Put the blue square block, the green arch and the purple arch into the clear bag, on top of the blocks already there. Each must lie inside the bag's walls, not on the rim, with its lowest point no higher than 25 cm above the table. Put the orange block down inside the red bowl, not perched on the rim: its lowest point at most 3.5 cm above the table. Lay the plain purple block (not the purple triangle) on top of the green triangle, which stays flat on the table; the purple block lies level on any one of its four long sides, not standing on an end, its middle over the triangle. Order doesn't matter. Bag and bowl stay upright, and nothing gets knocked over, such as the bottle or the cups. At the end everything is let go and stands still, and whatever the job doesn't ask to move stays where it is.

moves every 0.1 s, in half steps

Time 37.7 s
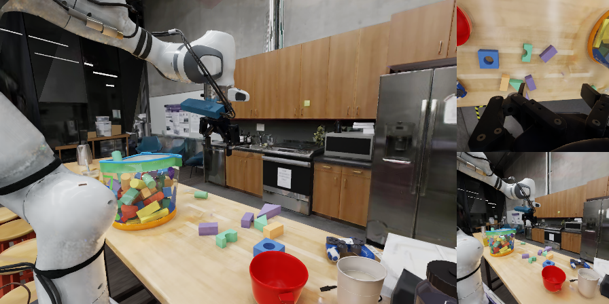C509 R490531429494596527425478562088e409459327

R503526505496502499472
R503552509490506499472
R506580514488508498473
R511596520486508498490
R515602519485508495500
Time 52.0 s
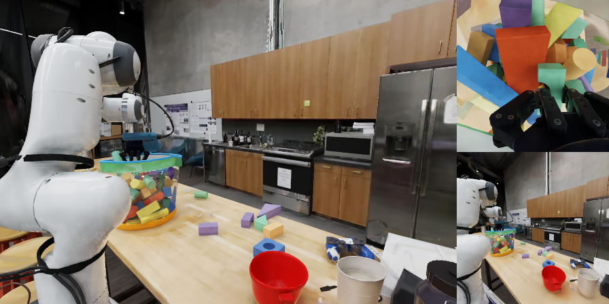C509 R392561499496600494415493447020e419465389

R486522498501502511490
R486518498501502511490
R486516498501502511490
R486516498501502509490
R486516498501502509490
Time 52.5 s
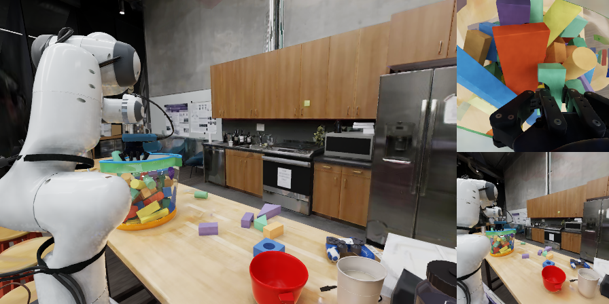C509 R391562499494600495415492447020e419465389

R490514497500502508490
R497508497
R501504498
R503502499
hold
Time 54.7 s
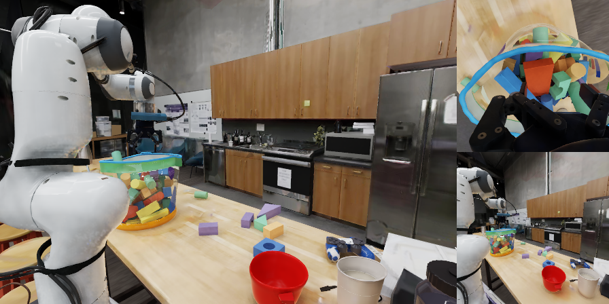C509 R408539492492600497409491459086e420459375

R548466441498520499500
R554474439498522499500
R565476432498526499500
R552476441498522499500
R553484439500522500500
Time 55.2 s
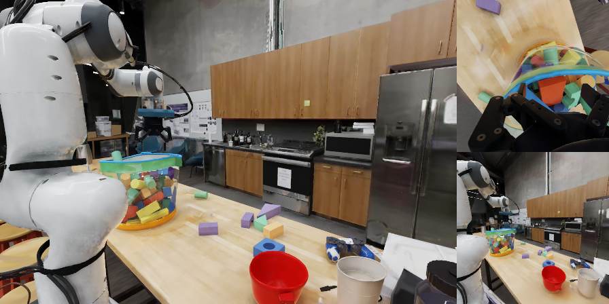C509 R420537485493600497405493468088e420457368

R556492436500524500500
R563498432500526500500
R551498445500522500500
R550504448502522501500
R551510449504524501500
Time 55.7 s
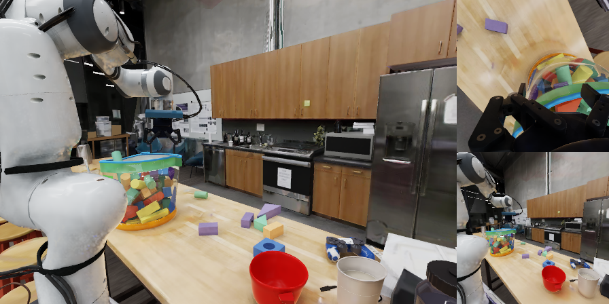C509 R432539476494600495403493478088e420456361

R559516445504526501500
R546510454504522501500
R546514452504522501500
R546516452504524499500
R554522448504526499500
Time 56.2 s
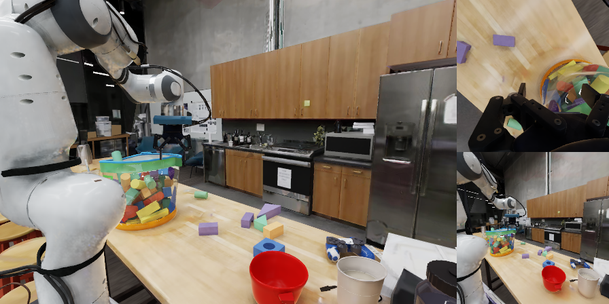C509 R444546468494600496401493489088e420455357

R543516457504522499500
R545516455504522499500
R550518455504524499500
R558522449503526497500
R545514457503522497500
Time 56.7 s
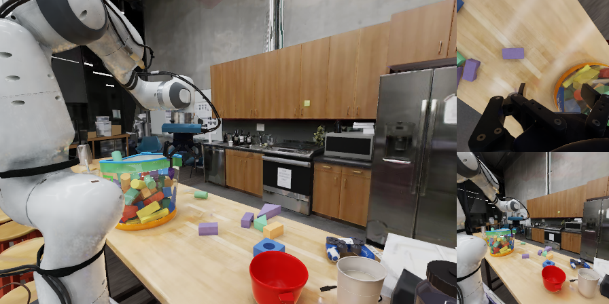C509 R455553461493600497400493501088e420455354

R547516456503522497500
R552516453504522495500
R562522450504524495500
R551514457502520494500
R554516454502520494500
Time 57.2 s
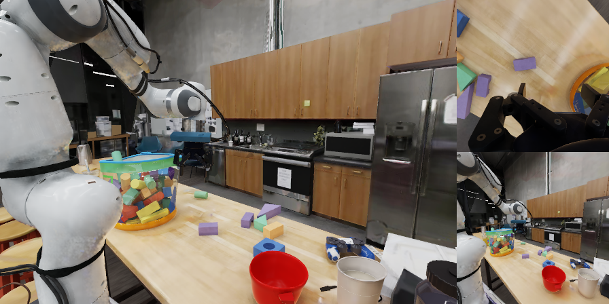C509 R466559454492600498401493512088e421455353

R559516453500520494500
R568522450500522492500
R555516456500520492500
R557518457500520492500
R562522456499520491500
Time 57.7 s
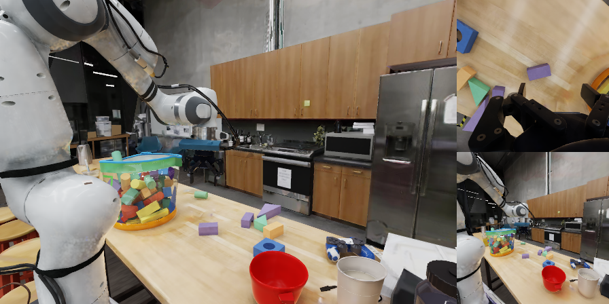C509 R476565447493600500403493522088e422455352

R571526453499522491500
R558520461498518493500
R562524463498520493500
R566530462496520492500
R576538459496522492500
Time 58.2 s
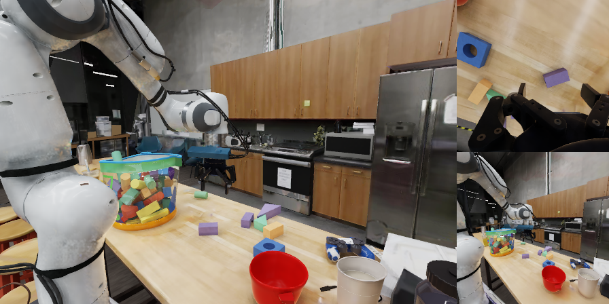C509 R487571439494600502406494533088e424455352

R564532468495518494500
R567532466495518494500
R569534467495518494500
R577538461496520492500
R564530468495518494500
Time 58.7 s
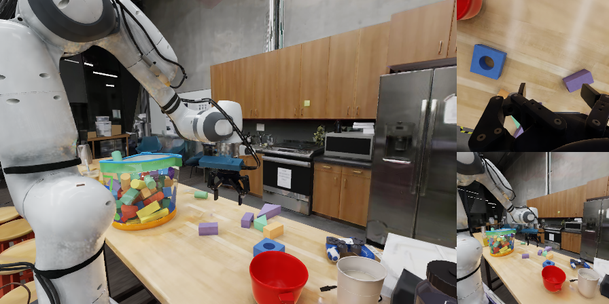C509 R498578432495600502410495543088e428456356

R565532466495518494500
R569534465495518494500
R577536461495520494500
R566530468495518494500
R568532469495518494500
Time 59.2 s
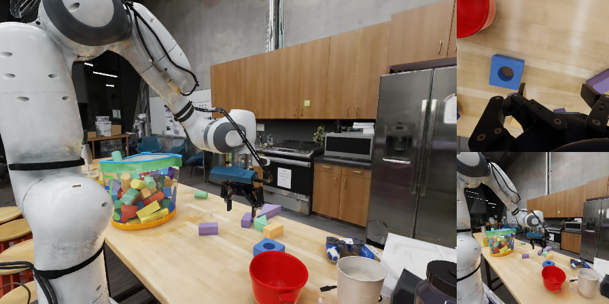C509 R509585424496600502415496553088e433457359

R572534470495518494500
R582538467495520494500
R570530476495518496500
R570534478495518496500
R564536482497518497500
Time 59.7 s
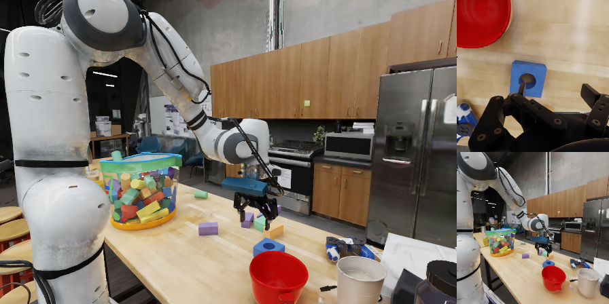C509 R519592417499600501421498561088e439459363

R561536485497518497500
R556534488499518497500
R548526494498516499500
R537522503500516500500
R529520509500514500500
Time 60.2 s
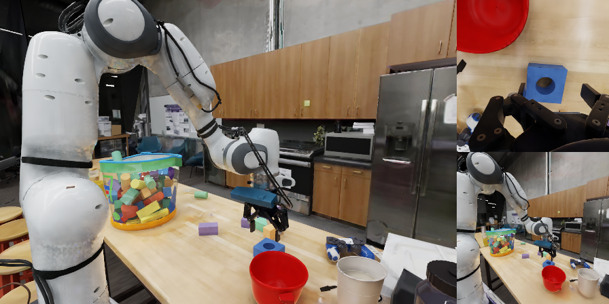C509 R526599412499600500425499566088e445461368

R524518512501512498500
R520516510501512498500
R520516510501512498500
R518514510501512498500
R518514510501510498500
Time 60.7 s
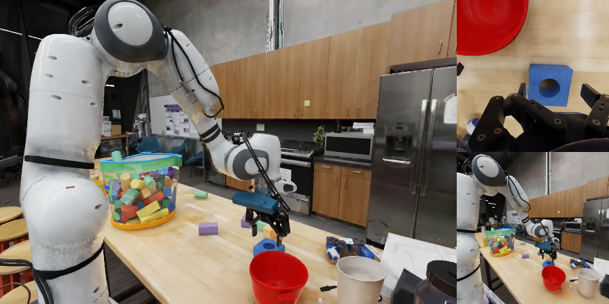C509 R527603412500600500427500568088e447463370

R518510510500510500500
R515504511500508500500
R515500511500508500500
R515496511501508498500
R515494513501506498500
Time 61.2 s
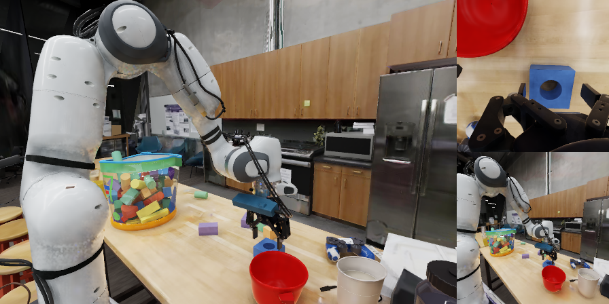C509 R527604412500600500428500569088e448463371

R515494511501506498500
R512496510
R508500509
R503502505
R499502504
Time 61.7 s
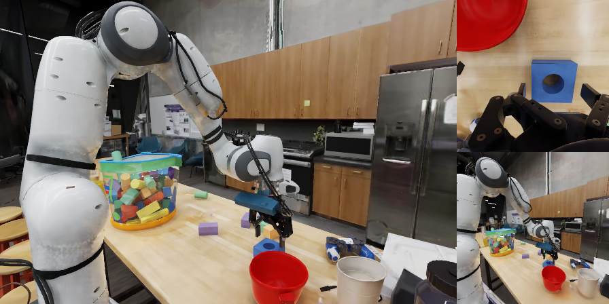C509 R529603413501600500430500571088e449464372

R495500503
R496498501
R496498499
R496498499
R497498497
R496498499
R496498499
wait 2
R503504503
R507512504503500499500
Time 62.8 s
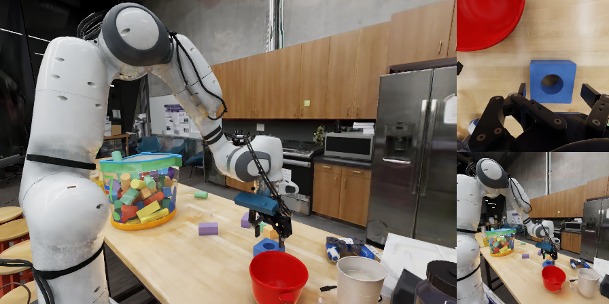C509 R529604414500600500430500571088e449464372

R507522504
R507532504
R506548502
R502560501500496500500
R502550501
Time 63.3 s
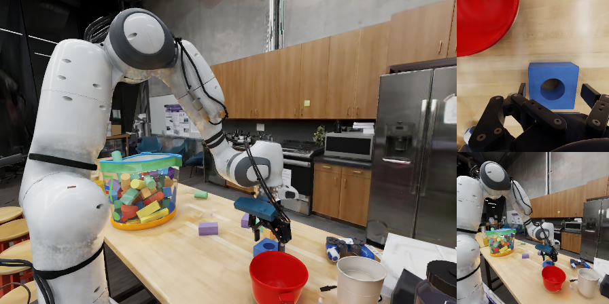C509 R528609413499600500431500573088e451466374

R504536501
R508520502
R511508505503494497500
R510504503
R506502500
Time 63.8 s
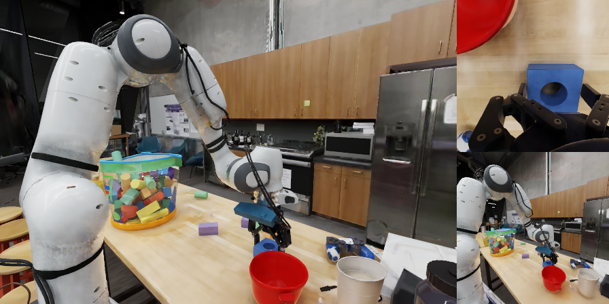C509 R529612414500600500430500571088e453467376

R505502497500500500460
R503500499500500500460
R500500500500500500460
R498500499500500500460
R498488499500500500460
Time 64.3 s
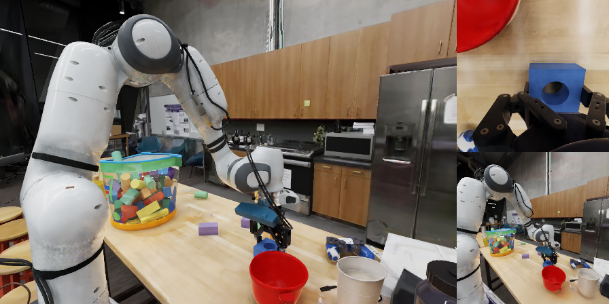C509 R529612414500600500430500571074e453467376

R498476499500500500460
R487442508
R472410514498498499490
R440382532497488501490
R410366545497480501490
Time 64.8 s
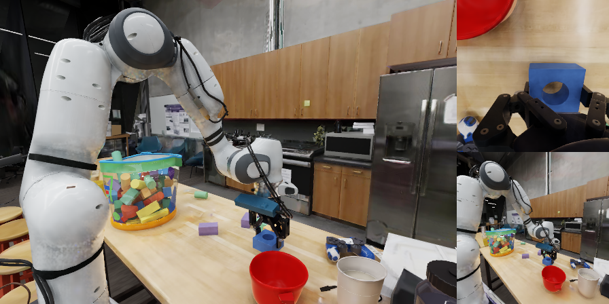C509 R528603418499600502427498568074e449464373

R389366555496476499490
R376374554496472499490
R370386548495472496490
R371394544495472496490
R374398541495472496490
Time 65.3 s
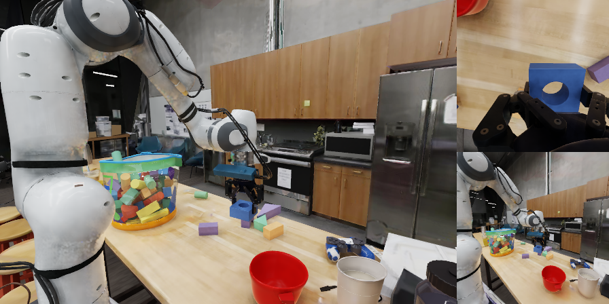C509 R508582434498600503415497552074e434458363

R379398540495472496490
R383398539494472494490
R388398538494472494490
R391398541494472494490
R397396543494474492490
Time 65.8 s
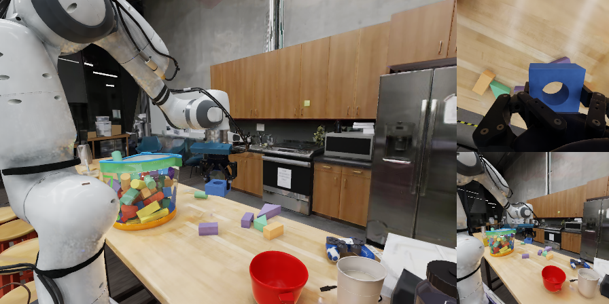C509 R486565448497600503406496533074e425455355

R400396546494474492490
R399396548494474492490
R401398549494474494490
R403398549494474494490
R413412544495478494490
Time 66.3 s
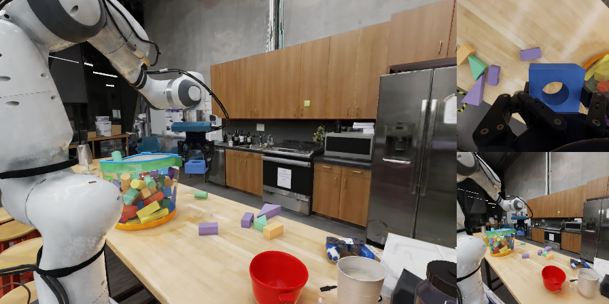C509 R466548461498600502401498513074e421455353

R425424538495482494490
R434436532495484496490
R454454519495490496490
R453462523495490496490
R449466530495488496490
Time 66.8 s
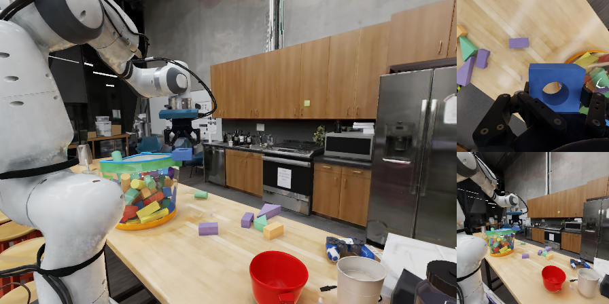C509 R454538469499600503400499501074e419455354

R439466540494486498490
R452474533494488498490
R449478536494488498490
R446480540494488498490
R436478545494486498490
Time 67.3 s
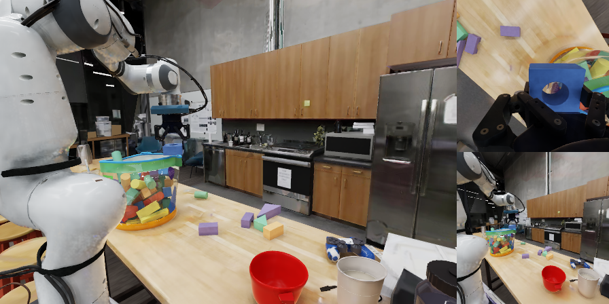C509 R442534477499600503400499491074e420456358

R449482536494488498490
R446486538494488498490
R445490542495488496490
R437490547495486496490
R451492537495488496490
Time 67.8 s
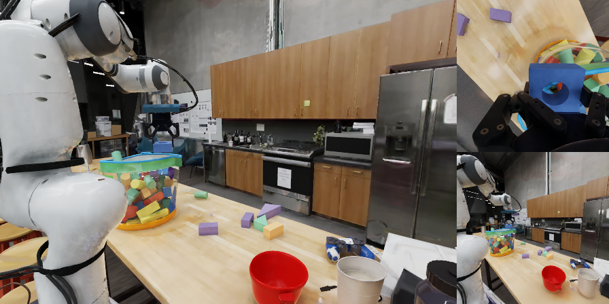C509 R429532485498600502402498480074e420457365

R450496539495488494490
R450500541495488494490
R443502547495486494490
R457500537494488492490
R456502541495486490490
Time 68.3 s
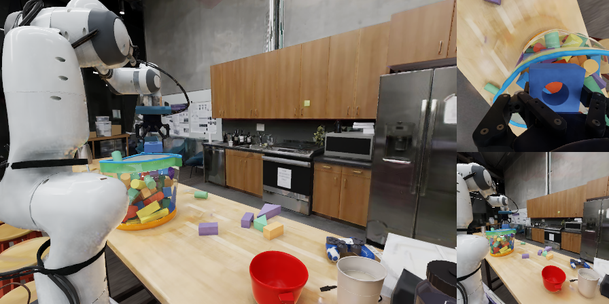C509 R416534494495600502404496471074e420459373

R460502542495486490490
R459502544497486489490
R465502539497488489490
R483500528495492488490
R489498522495492488490
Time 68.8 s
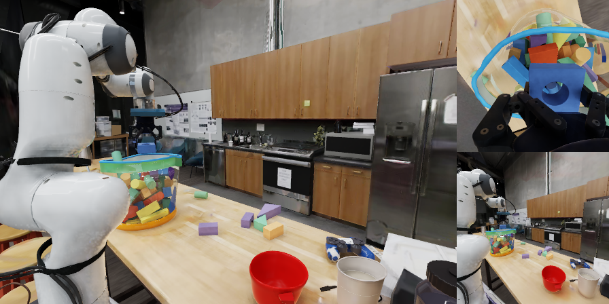C509 R406535501494600501407495463074e420461380

R494496519498492487490
R495494517498492487490
R495496515498492487490
R498496512498494487490
R501496511498494487490
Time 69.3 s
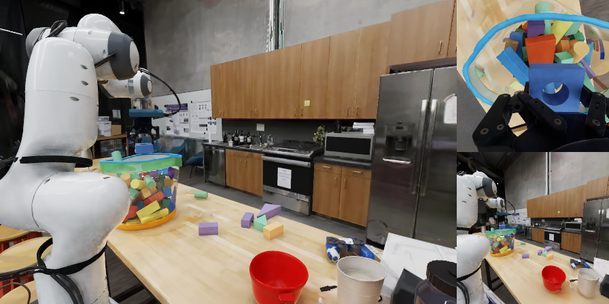C509 R402536504494600501409495458074e420463384

R501496511498494487490
R501496511498494487490
R503494509498496487490
R509494505498498487490
R512494502498500487490
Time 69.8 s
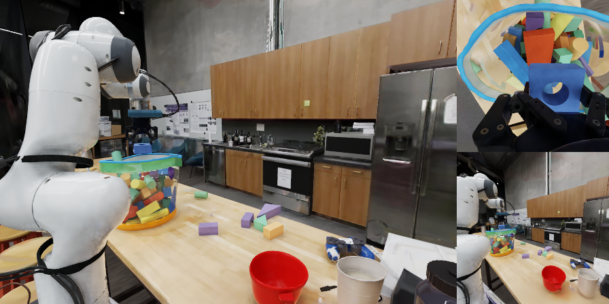C509 R400536506494600501411495455074e420464386

R515494498498500487490
R517494499498500487490
R518494497498500487490
R513494500499502489490
R508496500500502494490
